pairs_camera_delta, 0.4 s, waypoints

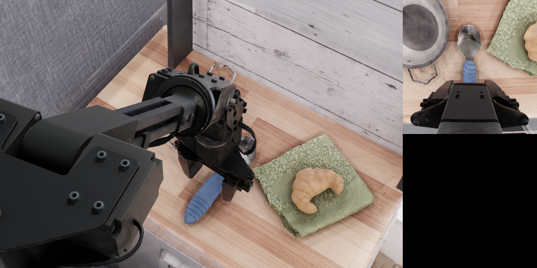R 13 50 646, 2 54 84, 80 49 -33, 46. Camera 599, 0 -55 -83

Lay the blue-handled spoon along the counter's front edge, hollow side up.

position x=-1 y=+11 z=+14 rotation rx=-0.7 ry=-0.6 rz=+0.2 grip=-6
